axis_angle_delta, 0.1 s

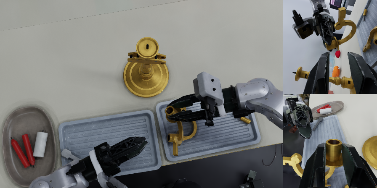R 256 -37 118, 4 95 -32, 95 -13 -28, 20. L 207 38 105, 27 -96 5, -22 -11 -97, 25. Camera 142 50 822, 22 -4 -97, -19 -98 0

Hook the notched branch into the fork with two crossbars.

right position: 0.1 1.6 1.7; rotation: 0.90 -0.26 0.35 10.7; gripper: 0.7
left position: -0.3 0.2 -0.9; rotation: 0.51 -0.59 -0.63 1.9; gripper: 2.4
